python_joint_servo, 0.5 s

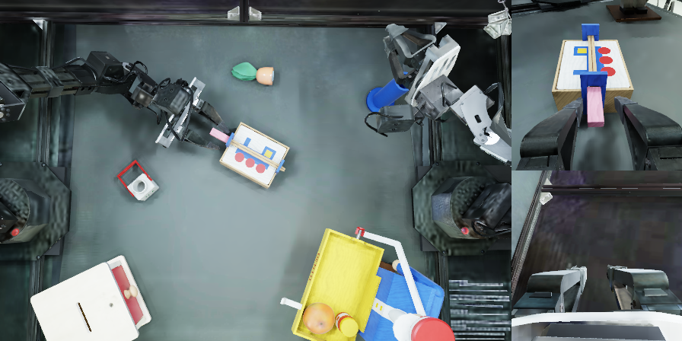R joints -42 -35 57 65 -16 -151, 276 -240 254, 80 54 -26, 20 17 96, 21. L joints 48 29 30 87 -70 -35, 149 50 50, -48 -83 -28, -87 49 6, 33. Camera -7 3 835, 11 -4 -99, -1 -100 4
right.servo_j([-0.726, -0.605, 0.994, 1.132, -0.273, -2.640])
right.gripper.move(0.021)
left.servo_j([0.829, 0.512, 0.526, 1.522, -1.223, -0.607])
left.gripper.move(0.033)

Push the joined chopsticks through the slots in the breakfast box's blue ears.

right.servo_j([-0.739, -0.603, 0.967, 1.220, -0.264, -2.714])
right.gripper.move(0.022)
left.servo_j([0.741, 0.075, 0.736, 1.432, -0.793, -0.835])
left.gripper.move(0.034)
